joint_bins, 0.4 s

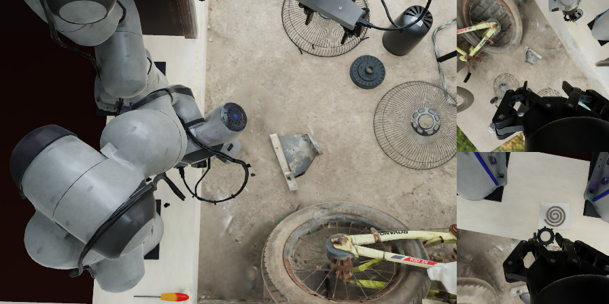R joints 21 -1 31 -165 26 145 18, 140 20 207, -36 -7 -93, -16 99 -1, 53. L joints 11 -13 0 -124 -16 107 -40, 471 244 514, -1 -28 -96, -82 55 -15, 88. Camera 245 -194 1438, 1 17 -99, 100 1 1

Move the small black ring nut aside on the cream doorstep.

120 125 117 118 106 119 96 36 128 128 128 128 128 128 128 255
